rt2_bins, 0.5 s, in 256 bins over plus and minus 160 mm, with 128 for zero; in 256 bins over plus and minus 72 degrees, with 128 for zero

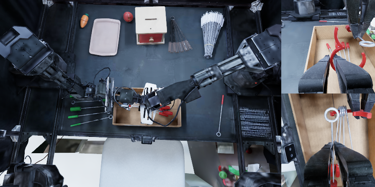R -191 28 118, 2 31 -95, 99 -10 -1, 1. L -139 75 95, 0 -100 -10, -100 0 1, 5. Camera -312 20 831, 25 2 -97, 4 -100 -1

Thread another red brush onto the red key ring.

0 127 131 113 127 128 128 255 128 128 128 128 128 128 255
